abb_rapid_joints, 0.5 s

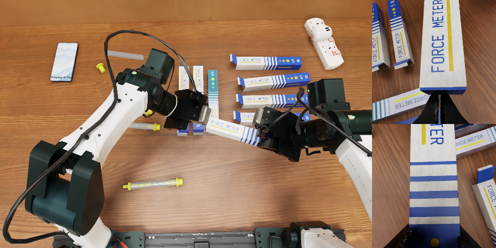R joints 1 75 58 -61 -28 -67, 248 -169 159, 17 47 -86, 94 -34 0, 32. L joints -22 108 80 -50 50 85, 306 -15 150, -16 -76 -63, -94 32 -14, 3. Camera 68 26 801, 34 0 -94, -3 -100 -1
T_ROB_R: MoveAbsJ [0.8,75.0,57.9,-61.4,-28.0,-67.4], vmax, fine, tool0;
T_ROB_R: g_MoveTo 31.8;
T_ROB_L: MoveAbsJ [-22.4,107.8,80.0,-50.2,50.0,84.5], vmax, fine, tool0;
T_ROB_L: g_MoveTo 3.2;

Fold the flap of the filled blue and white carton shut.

T_ROB_R: MoveAbsJ [0.7,75.1,58.0,-61.4,-28.7,-67.4], vmax, fine, tool0;
T_ROB_R: g_MoveTo 29.3;
T_ROB_L: MoveAbsJ [-18.1,107.5,82.9,-58.7,50.8,91.9], vmax, fine, tool0;
T_ROB_L: g_MoveTo 1.8;
